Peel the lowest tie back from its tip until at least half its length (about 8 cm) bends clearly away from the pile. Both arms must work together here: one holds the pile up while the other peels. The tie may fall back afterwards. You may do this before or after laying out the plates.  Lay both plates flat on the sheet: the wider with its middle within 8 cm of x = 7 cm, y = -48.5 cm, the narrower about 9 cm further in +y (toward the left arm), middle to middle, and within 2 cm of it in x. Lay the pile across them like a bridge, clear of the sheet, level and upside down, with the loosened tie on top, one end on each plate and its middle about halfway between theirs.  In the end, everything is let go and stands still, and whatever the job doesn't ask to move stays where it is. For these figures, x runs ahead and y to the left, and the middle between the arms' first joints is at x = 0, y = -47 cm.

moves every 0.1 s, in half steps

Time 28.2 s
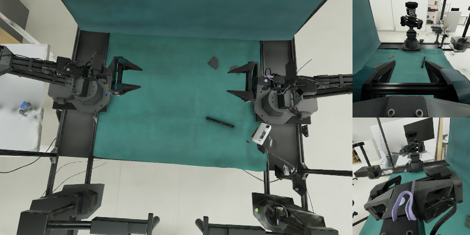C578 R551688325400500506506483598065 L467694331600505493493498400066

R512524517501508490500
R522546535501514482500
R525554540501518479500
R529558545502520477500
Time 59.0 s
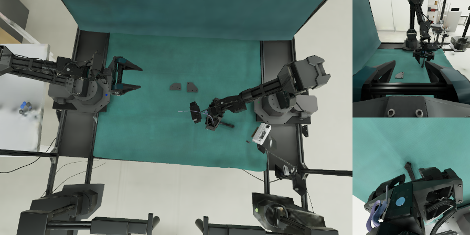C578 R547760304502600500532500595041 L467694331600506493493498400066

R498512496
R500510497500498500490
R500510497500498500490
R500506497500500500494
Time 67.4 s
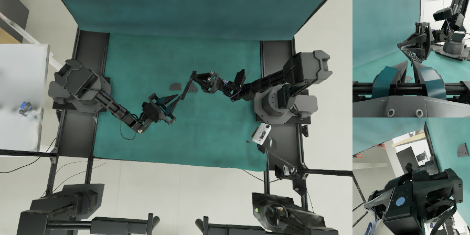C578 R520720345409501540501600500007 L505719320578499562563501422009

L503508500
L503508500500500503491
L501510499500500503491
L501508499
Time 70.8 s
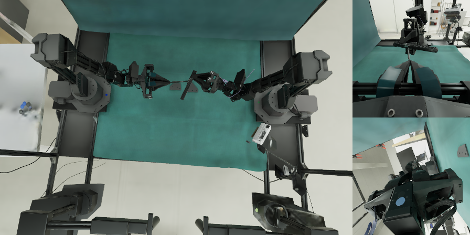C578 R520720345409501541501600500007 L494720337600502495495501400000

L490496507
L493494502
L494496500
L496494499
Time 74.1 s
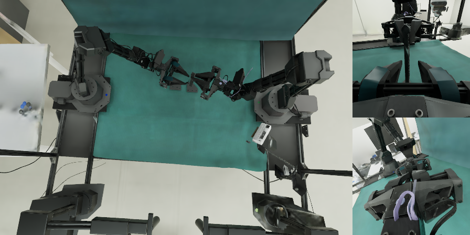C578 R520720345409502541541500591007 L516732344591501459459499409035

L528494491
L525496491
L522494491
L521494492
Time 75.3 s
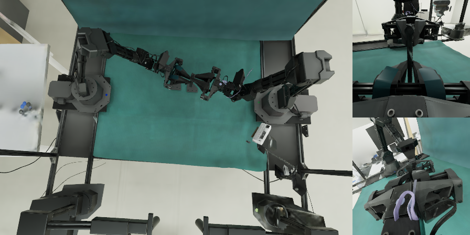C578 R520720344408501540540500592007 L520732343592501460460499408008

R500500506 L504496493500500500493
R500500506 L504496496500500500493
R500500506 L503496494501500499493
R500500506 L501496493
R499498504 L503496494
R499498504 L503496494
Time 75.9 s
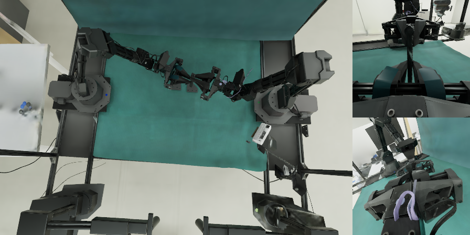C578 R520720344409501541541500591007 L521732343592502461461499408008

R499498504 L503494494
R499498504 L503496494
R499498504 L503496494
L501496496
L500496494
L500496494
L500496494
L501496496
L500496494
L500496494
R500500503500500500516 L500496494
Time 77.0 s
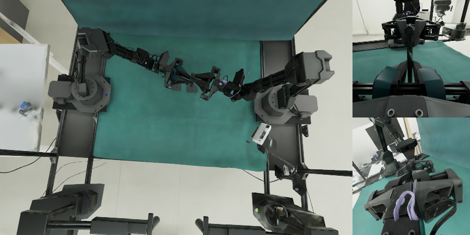C578 R519720344409501540540500591008 L521732343592501461461500408008

R500500503500500500516 L500496494
R502500504500500500513
R503502500 L497500509
R503504500 L497500511
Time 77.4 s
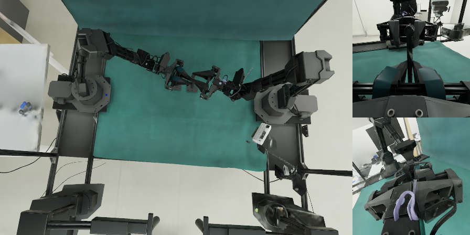C578 R519720345409501540540499591023 L521732341591501460460500409008

R503504497 L497500511
R503504497 L497500511
R525504488 L497500509
R549502478 L497500509
R569496469 L493502507506492508493
R576492462 L486502506513486515493
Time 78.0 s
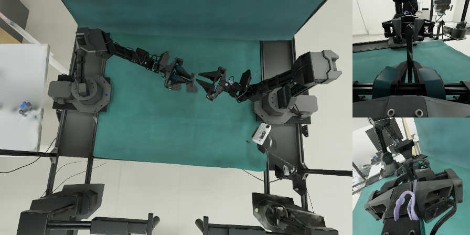C578 R526719344409500542542500591023 L521731343592502461461501408008

R564494462 L485504505513486518493
R564490459 L485508505513484521493
R568486460 L483512506516482524493
R561486462 L485514507513482521493
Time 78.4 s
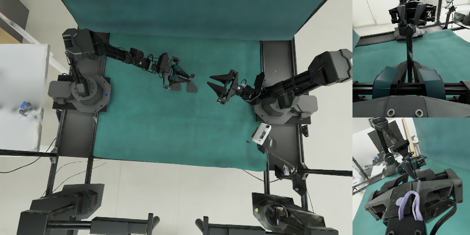C578 R539715338409499542542501591023 L518731344594518472471508405008

R561490462 L486518506513484524493
R567490462 L485522507513482527493
R561494462500496494500 L485520507513484524493
R536504474498496496500 L483526503513484527493
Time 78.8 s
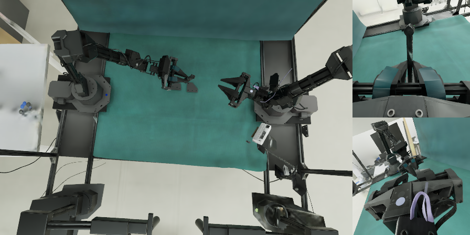C578 R549711333409499542542501591023 L516733346593532484478515404008

R514512486 L483532506515482534493
R504512493503498494500 L483536506515482539493
R501512493504496496500 L485534505514482541493
R500512492504496496500 L492530506512482539493
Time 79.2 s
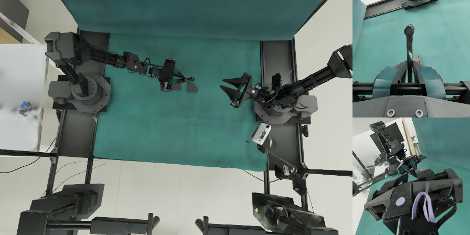C578 R551711333410499543543502590023 L513738347586551496483520404008

R498512490504496496500 L493528504512484539493
R500510492503496494500 L496528504508484541493
R498506493 L496528504507484542493
R498504496 L497530503505486544493
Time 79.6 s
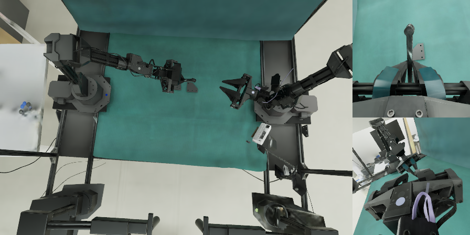C578 R550712332409501541541500591023 L511742348569572509486524404008

L496536502504486545493
L496540499500486547493
L497540497497488547493
L497538497494488547493
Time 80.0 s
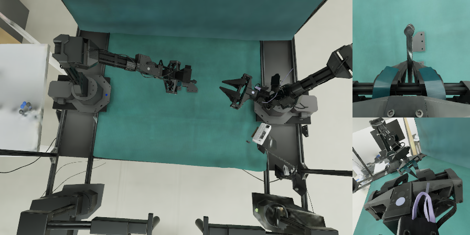C578 R550712332409501541541500591023 L510747349546588514487522403008

L497536497492488545493
L497536497491490547493
L497534497490490545493
L497534497487490546493
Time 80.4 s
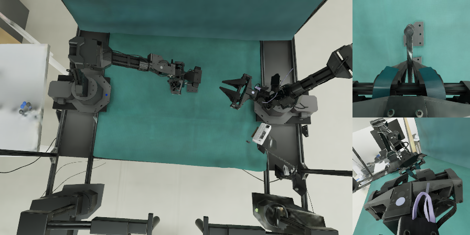C578 R550712332409501541541500591023 L509752348521597511487514402008

L499532499485492544493
L497524503489494529493
L499520504492494520493
L500520503493496513493
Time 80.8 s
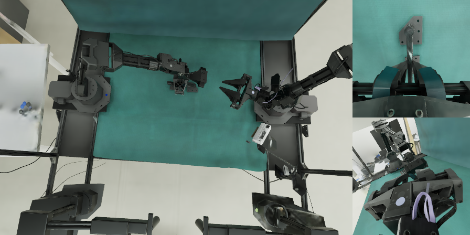C578 R550712332409501541541500591023 L509755348504600506488506401008

L500522503493496513493
L502522504495496514493
L499522504495496514493
L499518504495496511493
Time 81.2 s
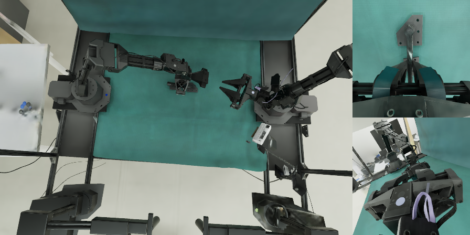C578 R550712332409501541541500591023 L509758348497600503489502401008

L500514506496496507493
L502510504
L502506504
L500506503
L502506504
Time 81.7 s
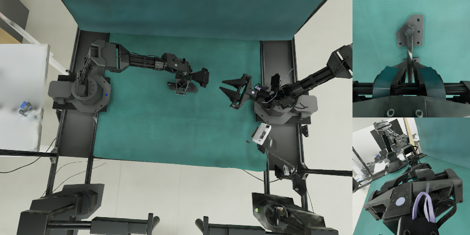C578 R550712332409501541541500591023 L509759348496600501489501401008

L502506504
L502504504
hold
hold
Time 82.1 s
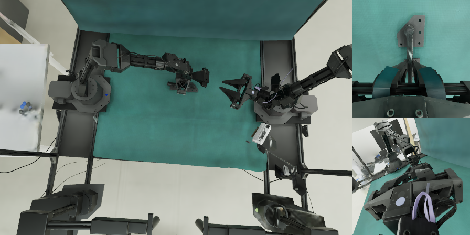C578 R550712332409501541541500591023 L509760348495600501490501401008

hold
hold
L504502496
L510504493
L510504493
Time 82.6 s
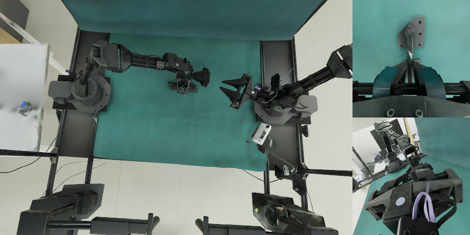C578 R550712332409501541541500591023 L510760348495600501490501401008

L504508493
L498508493
L498510493
L500510494
L500512494
L500512494
L498514493
L498514493
L498514493
L498514493501500501517
L498514493501500501517
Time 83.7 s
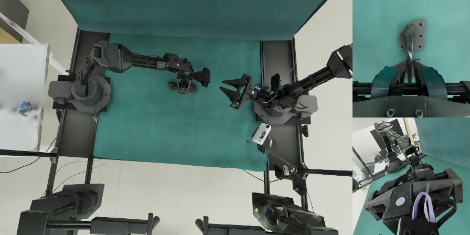C578 R550712332409501541541500591023 L510761348495600501491501400017

L497510492499502501512
L497502494
L496500496
L497500497
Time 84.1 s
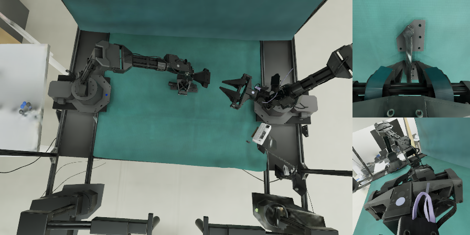C578 R550712332409501541541500591023 L510762348495600501490500400023

hold
L494480497
L492460500
L482430499500500483500
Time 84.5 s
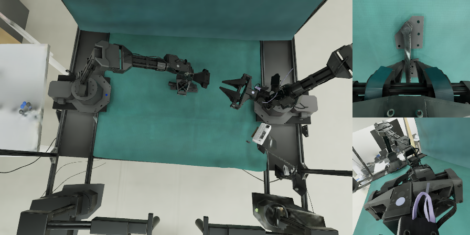C578 R550712332409501541541500591023 L508760347493600501490500401023

L473402499498500465500
L463394498496498452500
L453398500496498449500
L446408504495498451500
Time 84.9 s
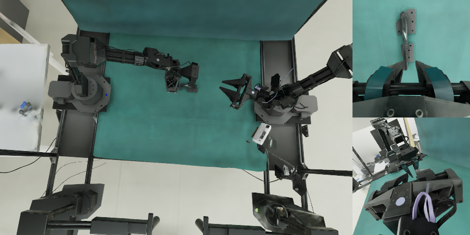C578 R550712332409501541541500591023 L501744345519598499488501401023

L442412505496498452500
L442414505495496453500
L444414504495496453500
L466446504497496469500
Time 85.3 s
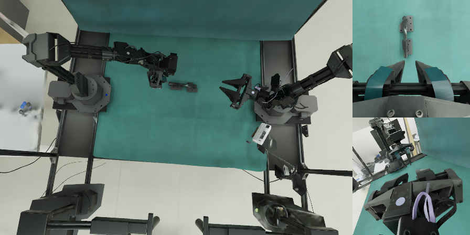C578 R550712332409501541541500591023 L491729345544590496489501401023

L486476506498496484500
L499498507
L502500507
L503498508
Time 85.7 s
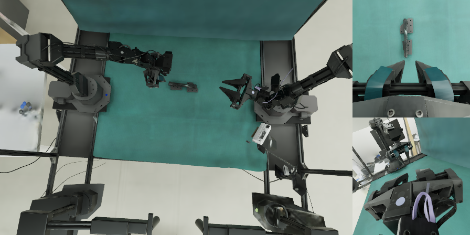C578 R550712332409501541541500591023 L490728345547588496489501401023

L504498507
L503498506
L503498503
hold
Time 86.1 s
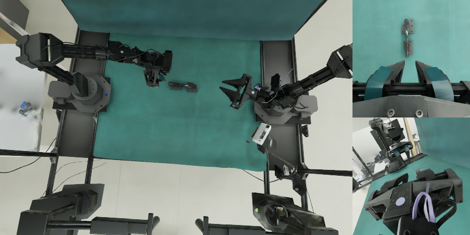C578 R550712332409501541541500591023 L490728346548588496490501401023

hold
hold
hold
hold
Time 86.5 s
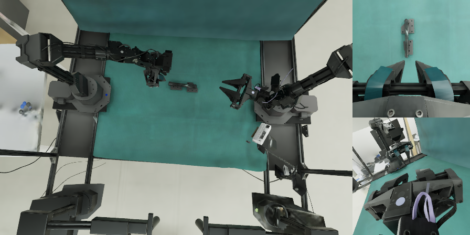C578 R550712332409501541541500591023 L490728346548588496490501401023

hold
hold
hold
hold
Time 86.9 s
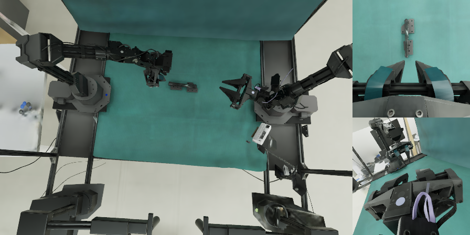C578 R550712332409501541541500591023 L490728346548588496490501401023

hold
hold
hold
hold
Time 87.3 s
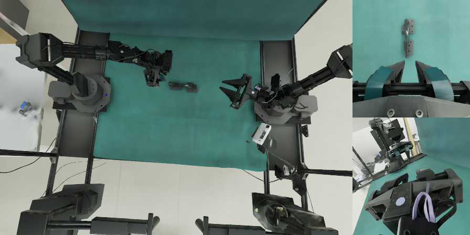C578 R550712332409501541541500591023 L490727346548588496490501401023

done
